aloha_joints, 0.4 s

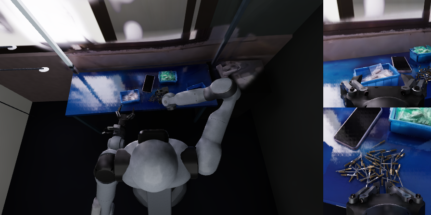R joints 41 66 -104 106 144 -3 38, 499 -52 11, 43 12 -90, 26 -97 0, 13. L joints 101 -77 -34 -130 -10 15 2, 416 205 106, 95 -16 -25, -17 -98 -1, 90. Camera -39 -19 1201, 37 -2 -93, -4 -100 0
[1.762, -1.340, -0.592, -2.269, -0.180, 0.253, 0.037, 1.00, 0.720, 1.144, -1.815, 1.843, 2.505, -0.045, 0.668, 0.15]

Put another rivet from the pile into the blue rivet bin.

[1.762, -1.340, -0.592, -2.269, -0.180, 0.253, 0.037, 1.00, 0.720, 1.143, -1.816, 1.839, 2.508, -0.054, 0.664, 0.00]
